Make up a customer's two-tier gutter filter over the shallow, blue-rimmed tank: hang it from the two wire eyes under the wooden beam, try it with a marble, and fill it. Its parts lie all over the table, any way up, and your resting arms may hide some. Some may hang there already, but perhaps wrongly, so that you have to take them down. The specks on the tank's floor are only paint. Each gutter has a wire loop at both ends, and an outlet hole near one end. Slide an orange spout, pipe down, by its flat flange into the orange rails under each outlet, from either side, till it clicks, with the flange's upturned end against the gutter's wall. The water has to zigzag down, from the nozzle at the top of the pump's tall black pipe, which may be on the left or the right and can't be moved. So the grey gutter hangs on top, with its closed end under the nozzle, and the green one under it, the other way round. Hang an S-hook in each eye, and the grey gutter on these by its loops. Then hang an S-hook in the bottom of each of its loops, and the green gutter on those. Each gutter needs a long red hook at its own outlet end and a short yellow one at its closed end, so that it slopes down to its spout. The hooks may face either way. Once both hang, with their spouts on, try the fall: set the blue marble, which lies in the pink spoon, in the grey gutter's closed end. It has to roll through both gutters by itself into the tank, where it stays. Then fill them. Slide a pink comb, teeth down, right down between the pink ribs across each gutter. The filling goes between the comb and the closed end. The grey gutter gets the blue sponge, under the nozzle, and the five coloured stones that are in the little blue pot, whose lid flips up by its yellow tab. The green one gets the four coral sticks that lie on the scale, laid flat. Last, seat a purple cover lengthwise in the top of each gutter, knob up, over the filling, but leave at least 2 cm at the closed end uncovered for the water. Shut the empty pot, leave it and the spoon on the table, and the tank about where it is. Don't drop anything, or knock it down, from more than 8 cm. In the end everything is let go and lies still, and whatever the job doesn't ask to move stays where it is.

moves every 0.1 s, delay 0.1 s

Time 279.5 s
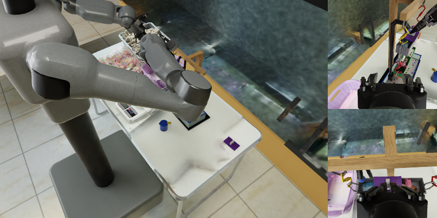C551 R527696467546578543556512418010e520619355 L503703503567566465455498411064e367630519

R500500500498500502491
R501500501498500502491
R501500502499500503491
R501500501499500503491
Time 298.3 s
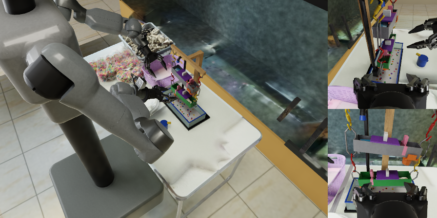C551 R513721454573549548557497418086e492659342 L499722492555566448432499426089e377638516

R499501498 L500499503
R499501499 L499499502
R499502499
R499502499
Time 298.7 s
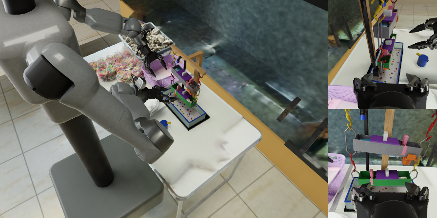C551 R513721454573549548557496418089e492659342 L499721492555566449433499426089e377638516

R499501499
R499501499
R499501499
R499501499
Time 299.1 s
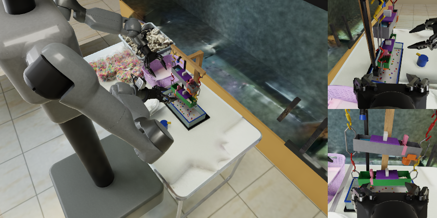C551 R513721454573549548557496418089e492659342 L499721492555566449433499426089e377638516

R499501499
R499501499
hold
hold
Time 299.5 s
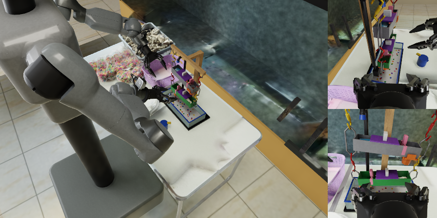C551 R513721454573549548557496418089e492659342 L499721492555566449433499426089e377638516

hold
hold
hold
hold
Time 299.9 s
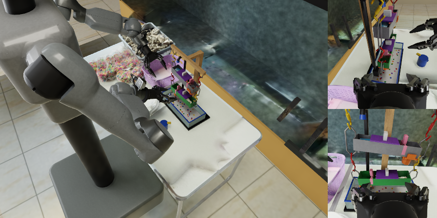C551 R513721454573549548557496418089e492659342 L499721492555566449433499426089e377638516

done
